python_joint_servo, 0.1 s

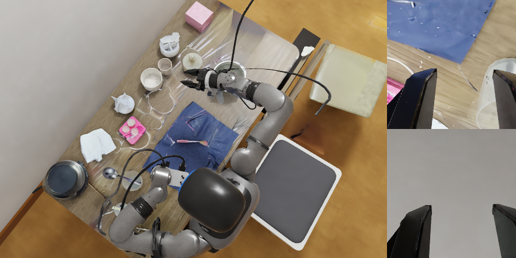R joints -103 -109 127 -6 -80 12 -18, 324 -291 229, 88 25 -41, -27 96 1, 32. L joints -90 44 -82 -37 17 34 -80, 215 17 135, 18 -7 -98, -36 92 -13, 30. Camera 56 49 1202, 14 -20 -97, -82 -57 0
right.servo_j([-1.804, -1.897, 2.211, -0.109, -1.401, 0.211, -0.316])
right.gripper.move(0.032)
left.servo_j([-1.574, 0.776, -1.423, -0.652, 0.289, 0.600, -1.400])
left.gripper.move(0.030)

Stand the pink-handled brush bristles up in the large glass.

left.servo_j([-1.573, 0.657, -1.417, -0.561, 0.262, 0.662, -1.393])
